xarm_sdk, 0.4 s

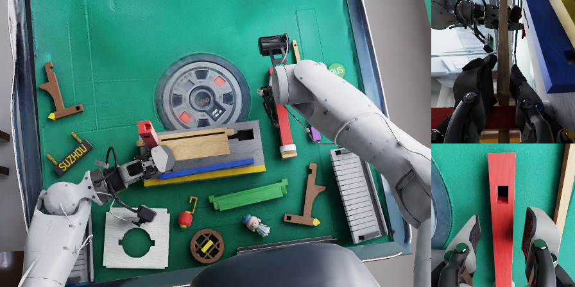R 521 -163 31, 24 1 -97, 2 -100 -1, 47. L 382 116 94, 26 -96 -3, 1 4 -100, 13. Camera 216 33 1147, 17 -2 -98, -13 -99 0
right.set_servo_cartesian([520.8, -162.8, 31.4, -179.7, -13.6, 0.8])
right.set_gripper_position(332)
left.set_servo_cartesian([381.9, 116.2, 93.6, -92.0, 1.3, -164.7])
left.set_gripper_position(90)

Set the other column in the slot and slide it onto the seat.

right.set_servo_cartesian([523.3, -162.5, 18.4, -179.5, -13.5, 0.5])
right.set_gripper_position(324)
left.set_gripper_position(0)
